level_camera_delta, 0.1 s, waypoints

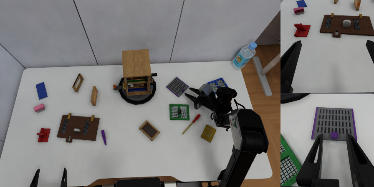R 235 840 400, -69 33 64, 68 -2 74, 35. L -344 778 32, -6 15 99, 100 4 6, 97. Camera 879, -1 91 42, 100 1 0

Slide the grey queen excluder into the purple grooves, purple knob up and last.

R504503499498503501501
